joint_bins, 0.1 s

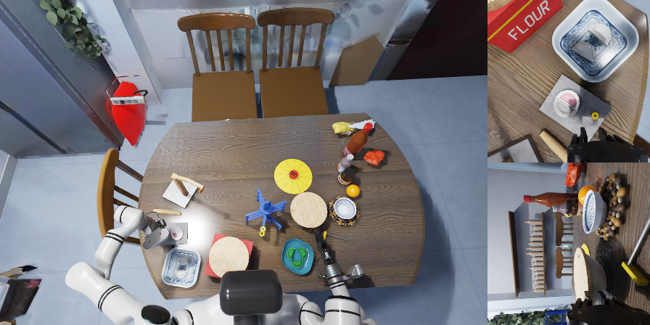R joints -17 109 -121 -31 11 -74 104, 285 -311 66, 97 20 -11, -11 -3 -99, 18. L joints -31 -72 120 73 107 74 -51, 340 356 71, 6 -4 -100, -53 85 -7, 27. Camera 71 -10 1302, 42 -1 -91, -5 -100 -2

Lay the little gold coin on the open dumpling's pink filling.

128 128 128 128 128 128 128 70 129 130 129 131 127 128 136 107
